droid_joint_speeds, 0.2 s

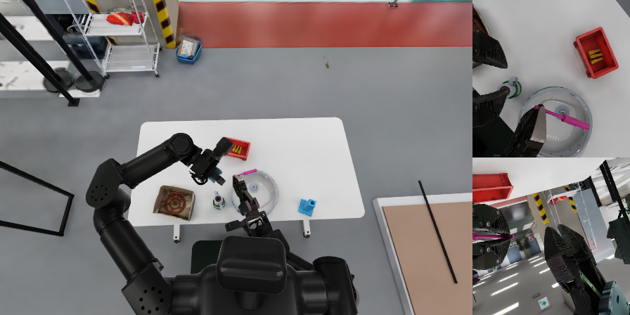R joints 3 -28 56 -125 61 37 -10, 418 21 226, 92 39 4, 10 -34 93, 6. L joints -96 41 -88 -99 155 70 66, 408 104 245, 13 -12 -98, -64 -77 1, 35. Camera 69 41 1227, 41 -2 -91, -2 -100 2

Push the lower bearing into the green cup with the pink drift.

[-0.07, 0.13, 0.03, 0.24, 0.17, -0.09, 0.06, 1.00, -0.06, 0.00, -0.06, -0.01, -0.02, -0.02, -0.05, 0.63]
